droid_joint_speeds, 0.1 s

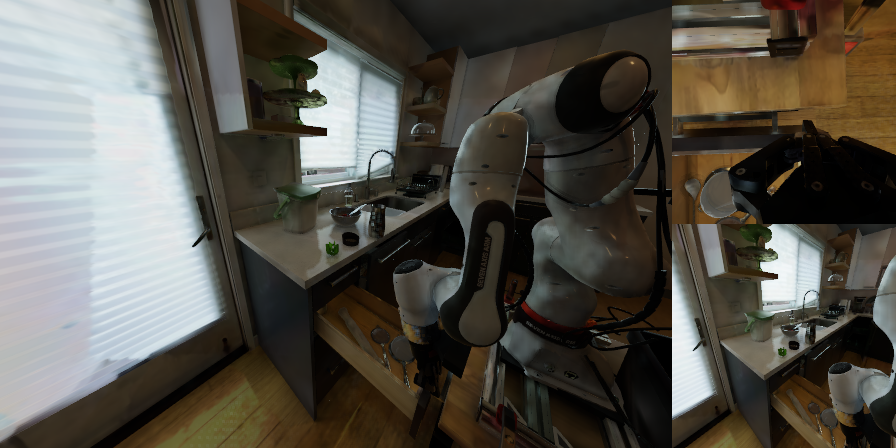R joints 20 18 27 -158 19 160 30, 170 260 -161, -35 1 -94, 4 100 -1, 0. Camera 159 659 413, 63 -69 -36, -74 -68 1

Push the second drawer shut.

[0.12, 0.18, -0.09, 0.03, -0.02, 0.16, 0.01, 1.00]
